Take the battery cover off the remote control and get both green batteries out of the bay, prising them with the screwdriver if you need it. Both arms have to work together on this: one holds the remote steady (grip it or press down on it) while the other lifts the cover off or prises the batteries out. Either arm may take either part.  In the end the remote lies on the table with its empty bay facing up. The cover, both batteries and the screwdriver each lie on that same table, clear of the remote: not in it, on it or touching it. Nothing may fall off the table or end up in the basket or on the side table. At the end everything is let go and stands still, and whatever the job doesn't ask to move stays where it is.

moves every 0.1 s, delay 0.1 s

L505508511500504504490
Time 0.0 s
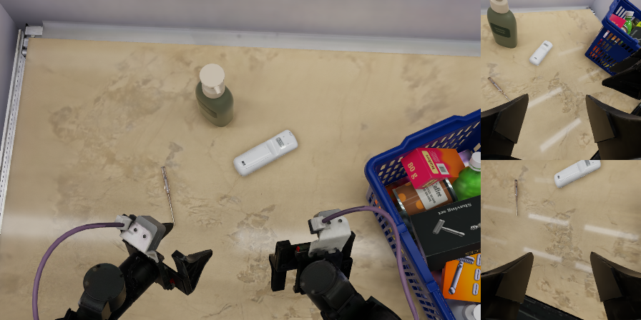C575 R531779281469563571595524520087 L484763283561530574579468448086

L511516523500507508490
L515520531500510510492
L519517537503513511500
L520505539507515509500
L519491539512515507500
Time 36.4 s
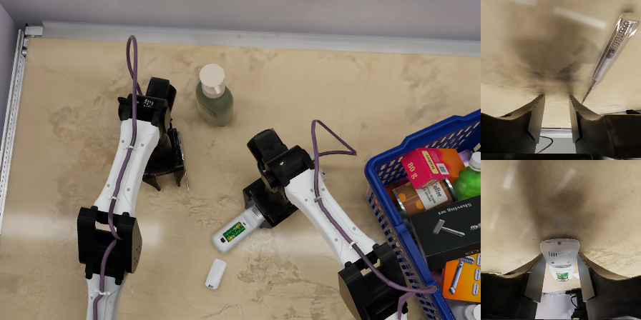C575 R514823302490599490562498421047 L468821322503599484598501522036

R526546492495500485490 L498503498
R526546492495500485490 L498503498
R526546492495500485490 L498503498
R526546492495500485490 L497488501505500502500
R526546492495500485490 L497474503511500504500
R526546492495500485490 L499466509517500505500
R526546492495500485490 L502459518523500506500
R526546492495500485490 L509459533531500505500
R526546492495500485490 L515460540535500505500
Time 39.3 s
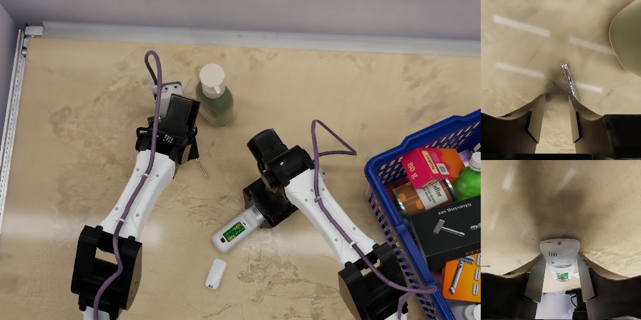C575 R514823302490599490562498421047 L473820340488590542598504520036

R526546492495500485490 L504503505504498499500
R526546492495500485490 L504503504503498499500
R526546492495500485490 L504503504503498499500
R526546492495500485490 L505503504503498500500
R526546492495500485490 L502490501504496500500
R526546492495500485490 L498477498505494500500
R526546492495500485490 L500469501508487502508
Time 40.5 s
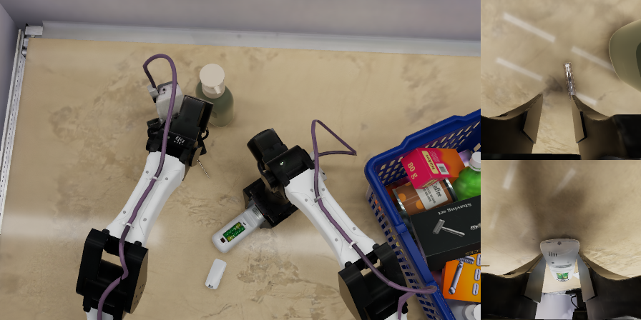C575 R514823302490599490562498421047 L475815341475585546592506539043

R526546492495500485490 L503489511510484502500
R526546492495500485490 L500495508508489501500
R526546492495500485490 L500494508507493500500
R526546492495500485490 L502492509508495500500
R526546492495500485490 L503491508508496500500
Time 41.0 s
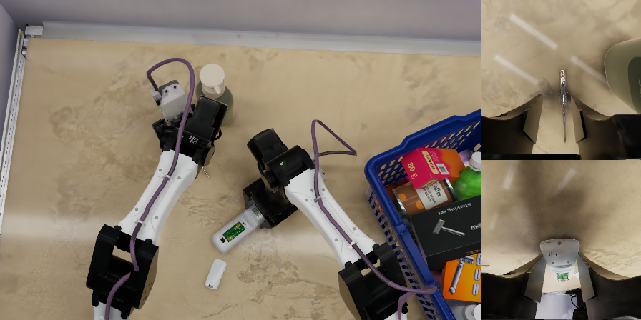C575 R514823302490599490562498421047 L476817343466582546586507551043

R526546492495500485490 L503495507507497500500
R526546492495500485490 L503497507506498499500
R526546492495500485490 L504497507506498499500
R526546492495500485490 L505494508506498499500
R526546492495500485490 L504496507506498499500
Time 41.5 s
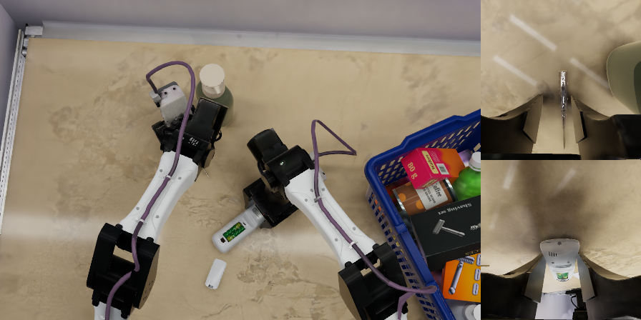C575 R514823302490599490562498421047 L476819344465581547585506552043

R526546492495500485490 L504499505505498500500
R526546492495500485490 L503502504504498500500
R526546492495500485490 L503502503503498500500
R526546492495500485490 L503502501503498500500
R526546492495500485490 L503502501
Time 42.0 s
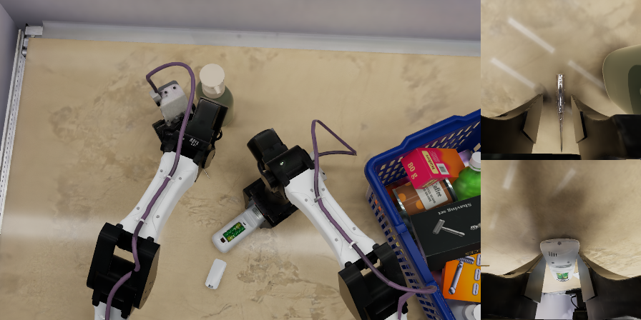C575 R514823302490599490562498421047 L476819345465580549585504553043

R526546492495500485490 L503502500
R526546492495500485490 L503502499
R526546492495500485490 L502502499
R526546492495500485490 L502502498
R526546492495500485490 L502502498
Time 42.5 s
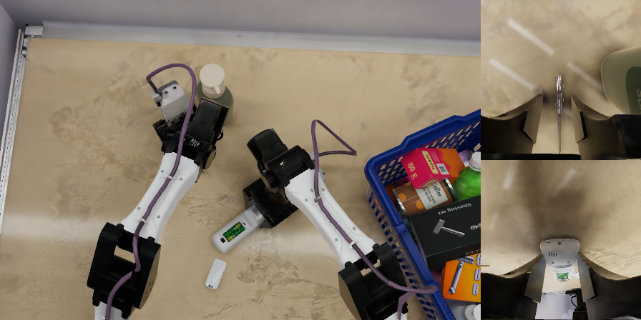C575 R514823302490599490562498421047 L476819345464579550584504554043

R526546492495500485490 L502502498
R526546492495500485490 L502502498
R526546492495500485490 L502502498
R526546492495500485490 L502502499
R526546492495500485490 L503501501
R526546492495500485490 L503501501500500499460
R526546492495500485490 L503501501500500500460
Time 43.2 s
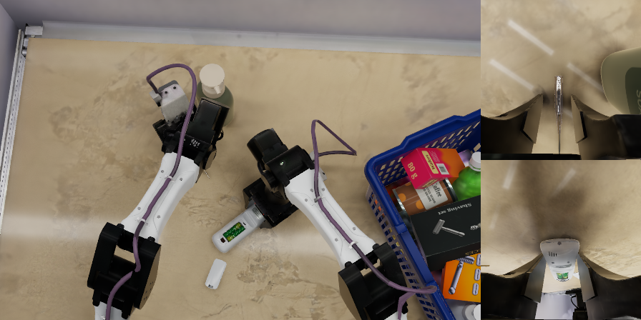C575 R514823302490599490562498421047 L476819346464578551584503554037

R526546492495500485490 L502501500499500500469
R526546492495500485490 L501501499498500500489
R526546492495500485490 L501501499498500500489
R526546492495500485490 L501501499498500500489
R526546492495500485490 L503493495
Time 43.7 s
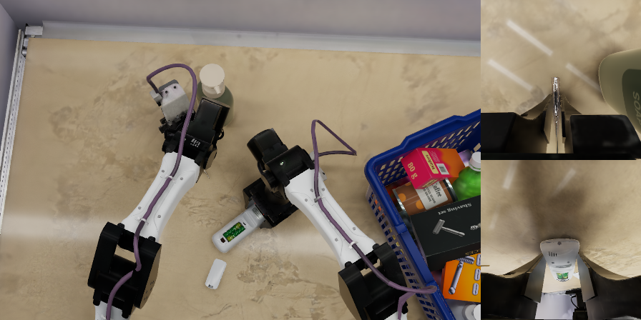C575 R514823302490599490562498421047 L477820346465578551584503554011

R526546492495500485490 L505486492
R526546492495500485490 L499485481492505499507
R526546492495500485490 L494483471485509497500
R526546492495500485490 L491484460479514495500
R526546492495500485490 L491485450474517494500
R526546492495500485490 L488485446472518493500
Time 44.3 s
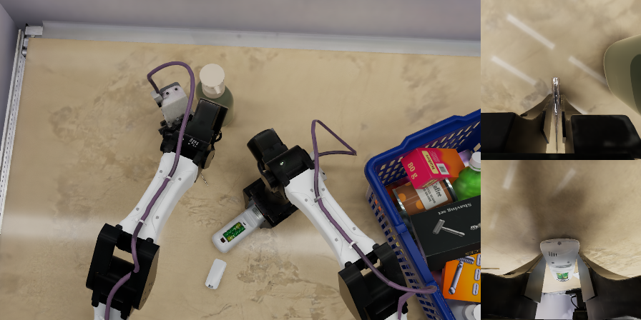C575 R514823302490599490562498421047 L476820342469584545587506548012

R526546492495500485490 L488485445472518493500
R526546492495500485490 L490485443472519493500
R526546492495500485490 L490485441472519492500
R526546492495500485490 L491485441472519492500
R526546492495500485490 L490484441472519492500
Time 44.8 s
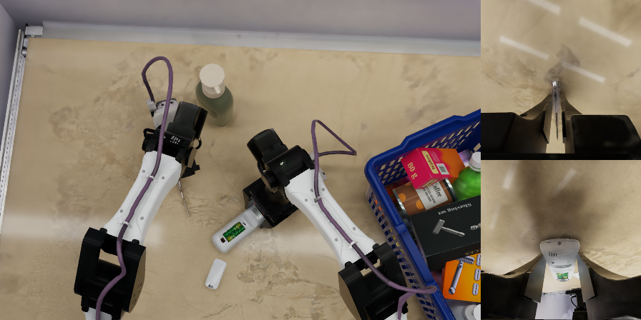C575 R514823302490599490562498421047 L472820326481596522595512529012

R526546492495500485490 L490484441472519492500
R526546492495500485490 L490483441472519491500
R526546492495500485490 L491483443473518491500
R526546492495500485490 L492482449475517491500
R526546492495500485490 L495482462481513492500
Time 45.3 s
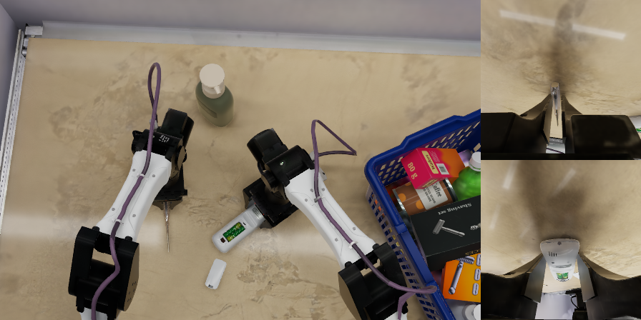C575 R514823302490599490562498421047 L468820309489599493599511506012

R526546492495500485490 L497483469481513492500
R526546492495500485490 L497487473479514492500
R526546492495500485490 L498492480483511493500
R526546492495500485490 L499494488489507494500
R526546492495500485490 L501496492494503495500
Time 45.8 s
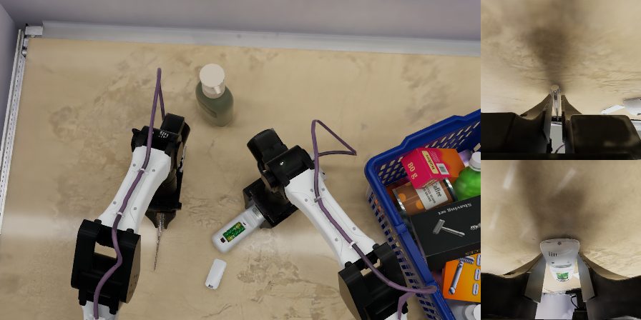C575 R514823302490599490562498421047 L466820300492596474599506490012

R526546492495500485490 L502497495496502496500
R526546492495500485490 L502498496497501496500
R526546492495500485490 L502500496497500496500
R526546492495500485490 L502503496498500497500
R526546492495500485490 L502504496498500497500
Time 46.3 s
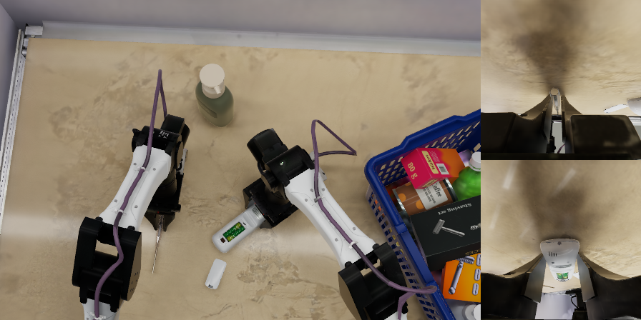C575 R514823302490599490562498421047 L466821299492596471599504487012

R526546492495500485490 L502504496498500497500
R526546492495500485490 L502504496498500497500
R526546492495500485490 L502504496498500497500
R526546492495500485490 L502504496498500497500
R526546492495500485490 L502504496498500497500
R526546492495500485490 L502504496498500497500
R526546492495500485490 L502504496498500497500
R526546492495500485490 L502504496498500497500
R526546492495500485490 L501502498498500497500
R526546492495500485490 L500500500498500497500
R526546492495500485490 L501500500498500497514
R526546492495500485490 L501501500498500497505
R526546492495500485490 L501500500
R526546492495500485490 L503501501499500497495
R526546492495500485490 L502500501
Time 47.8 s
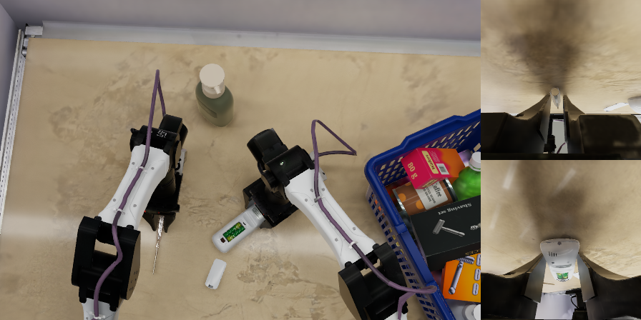C575 R514823302490599490562498421047 L466821299494595470599503488018

R526546492495500485490
R526546492495500485490
R526546492495500485490 L500500495
R526546492495500485490 L499500488
R526546492495500485490 L499501489
R526546492495500485490 L500501492
R526546492495500485490 L500500500500500500500
R526546492495500485490
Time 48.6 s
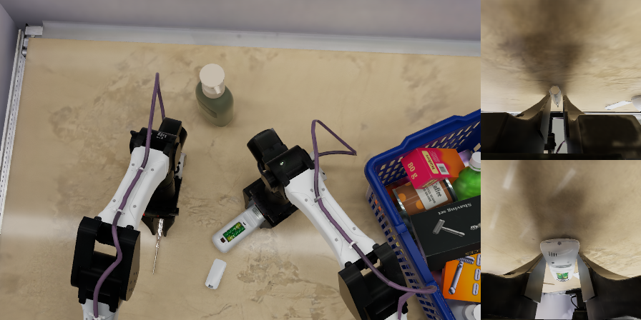C575 R514823302490599490562498421047 L465821296494594467599502488017

R526546492495500485490 L501500504
R526546492495500485490 L501500504
R526546492495500485490 L501500504501500500483
R526546492495500485490 L501499504501500500483
R526546492495500485490 L501488504501501500489
